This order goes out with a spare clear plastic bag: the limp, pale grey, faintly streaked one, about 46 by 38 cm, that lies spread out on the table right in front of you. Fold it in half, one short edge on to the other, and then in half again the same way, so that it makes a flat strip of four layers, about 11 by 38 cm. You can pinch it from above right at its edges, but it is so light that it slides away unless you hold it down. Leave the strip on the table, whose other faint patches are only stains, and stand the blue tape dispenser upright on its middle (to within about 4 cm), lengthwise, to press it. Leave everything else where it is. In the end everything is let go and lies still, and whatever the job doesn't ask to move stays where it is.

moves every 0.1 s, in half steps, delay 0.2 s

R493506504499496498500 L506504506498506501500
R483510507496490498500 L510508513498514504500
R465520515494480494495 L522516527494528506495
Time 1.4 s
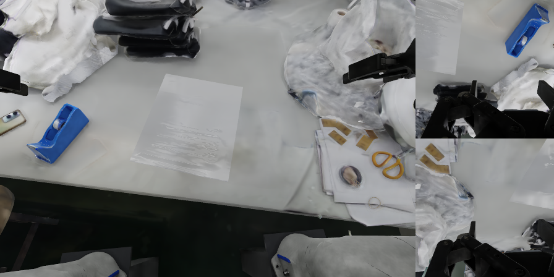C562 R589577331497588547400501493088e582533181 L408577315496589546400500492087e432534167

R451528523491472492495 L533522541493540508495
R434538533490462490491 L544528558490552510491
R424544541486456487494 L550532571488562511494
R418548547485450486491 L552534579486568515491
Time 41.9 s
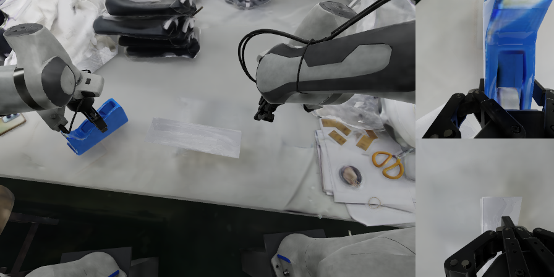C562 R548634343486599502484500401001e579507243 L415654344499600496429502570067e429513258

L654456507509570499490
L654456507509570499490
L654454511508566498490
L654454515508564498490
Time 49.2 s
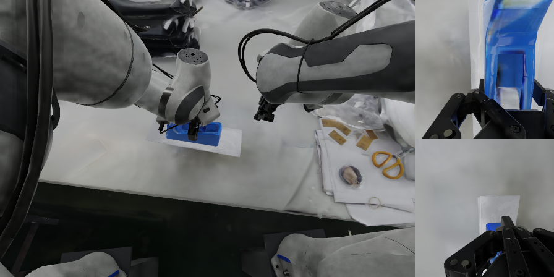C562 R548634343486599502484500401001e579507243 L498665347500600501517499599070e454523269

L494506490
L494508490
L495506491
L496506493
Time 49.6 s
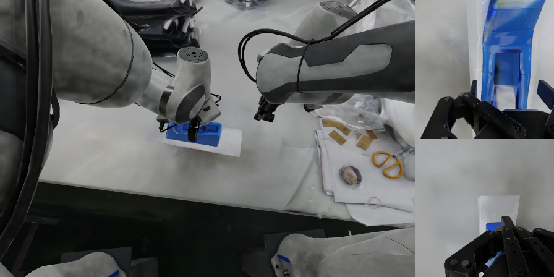C562 R548634343486599502484500401001e579507243 L498665347499600500517500599087e454523269

L497506495
L498504497
hold
hold
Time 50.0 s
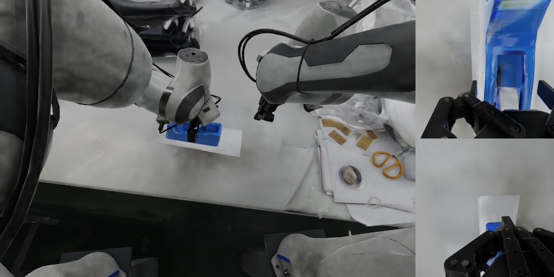C562 R548634343486599502484500401001e579507243 L498665346499600500517500599087e454523269

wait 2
L501484502
L501468502
L501434502
L500400500
L490366499
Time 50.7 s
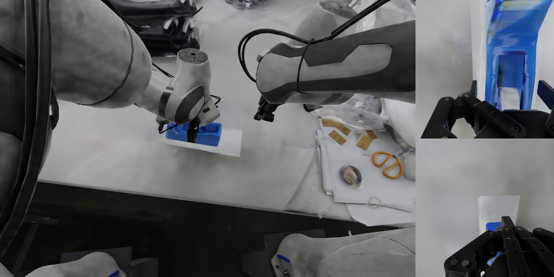C562 R548634343486599502484500401001e579507243 L498665346499600500517500599087e453522268

L481342499
L457354502
L437378504
L433416504
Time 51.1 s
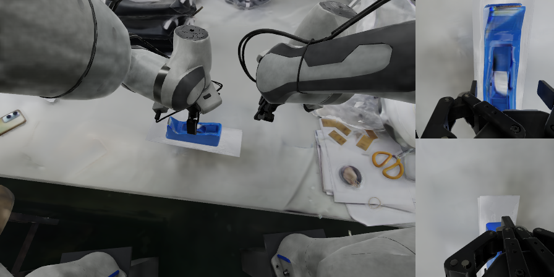C562 R548634343486599502484500401001e579507243 L498649347500600500516500599087e448517262

L438446501
L457472497
L473486493
L482492492
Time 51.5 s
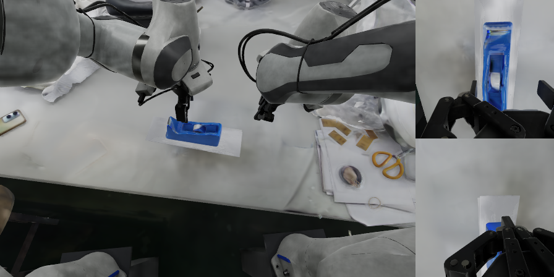C562 R548634343486599502484500401001e579507243 L491636349501600500516500599087e442513255

L484494493
L485492495
L486490496
L487490498
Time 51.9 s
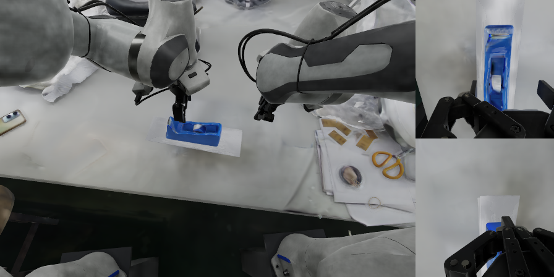C562 R548634343486599502484500401001e579507243 L489636348501600500516500599087e442513254

L490492499
L494494497
hold
hold
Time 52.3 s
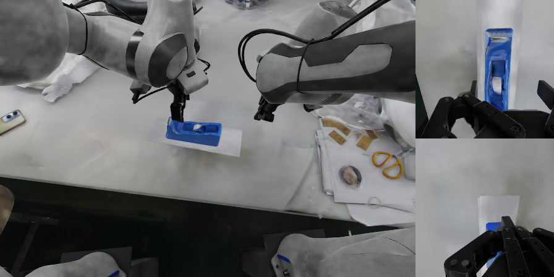C562 R548634343486599502484500401001e579507243 L488634348499600500517500599087e441512253

hold
L503502501
L504502502
hold
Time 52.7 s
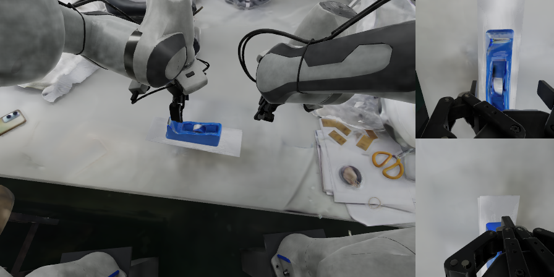C562 R548634343486599502484500401001e579507243 L487634348499600500517500599087e441512253

hold
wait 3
R500500500500500500540
R500500500500500500540
R500500500500500500540
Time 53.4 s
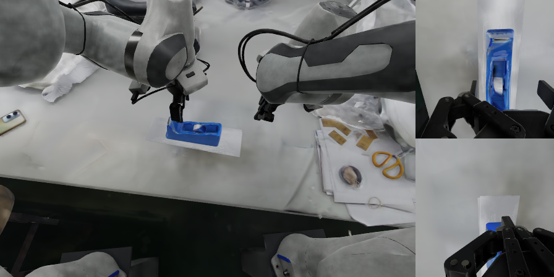C562 R548634343486599502484500401002e579507243 L488634347499600500517500599087e441512253

R500500500500500500540
R500500500500500500540
R500500500500500500540
R500500500500500500540
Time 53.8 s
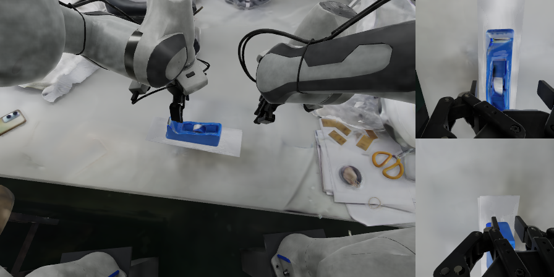C562 R548634343486599502484500401035e579507243 L488634347499600500517500599087e441512253

R500500500500500500539
R500500500500500500530
R500500500500500500522
R500500500500500500513
